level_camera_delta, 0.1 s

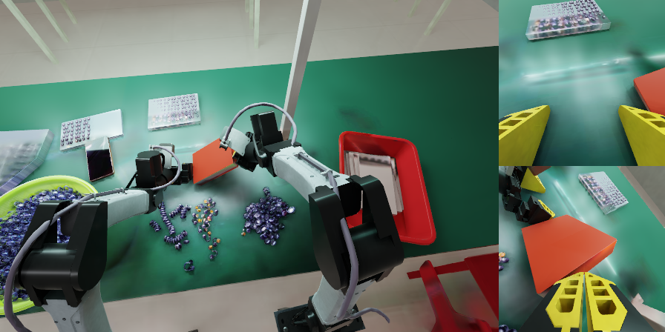R -36 593 408, -53 70 48, 39 -30 87, 0. L -267 692 417, 2 62 79, 100 0 -2, 93. Camera 705, 0 86 52, 100 0 0

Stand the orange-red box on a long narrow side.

R459476485491521513500 L511499499499506494501
